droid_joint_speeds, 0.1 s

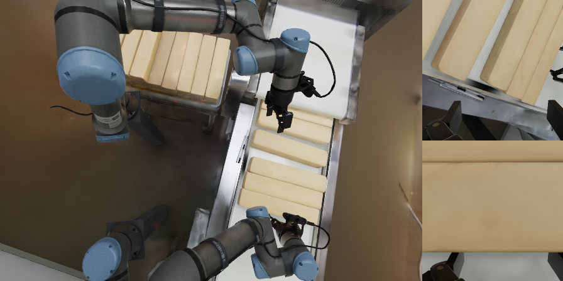R joints -83 -126 -97 -37 108 -61, 681 -276 23, 13 32 -94, 93 -35 1, 87. L joints -84 -108 -86 -75 59 -3, 637 101 261, 7 -51 -86, 13 -85 51, 88. Camera 343 -76 969, 7 19 -98, 99 -9 6

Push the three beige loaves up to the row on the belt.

[0.15, -0.07, 0.12, 0.00, -0.03, 0.16, 0.01, 0.36, 0.33, -0.14, -0.51, 0.20, 0.57, 0.00]
